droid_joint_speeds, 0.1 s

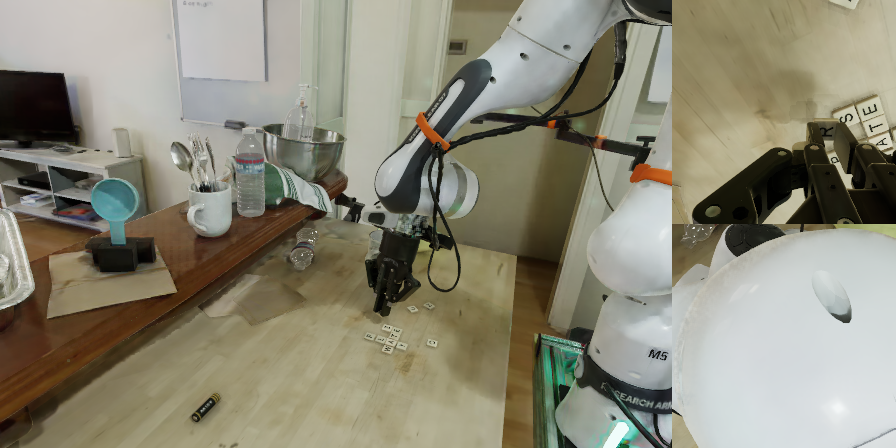R joints -42 0 28 -155 33 154 -108, 400 -78 38, 10 22 -97, -89 46 1, 17. Camera 223 634 518, 35 -86 -38, -92 -39 5

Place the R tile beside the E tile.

[-0.01, 0.03, -0.08, 0.04, -0.31, -0.19, -0.51, 1.00]
